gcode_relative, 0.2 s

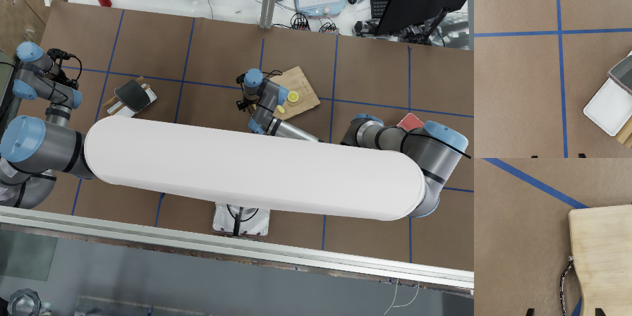R 476 22 60, 0 0 -100, 46 -89 0, 66. L 387 827 236, 2 0 -100, -5 -100 0, 46. Camera -185 29 1581, 25 2 -97, 12 -99 1

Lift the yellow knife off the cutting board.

T1 G91 G1 X-0.5 Y-0.5 Z2.0 A0.0 B0.0 C0.0 S66.2
T2 G91 G1 X0.0 Y0.0 Z0.0 A0.0 B0.0 C0.0 S45.8
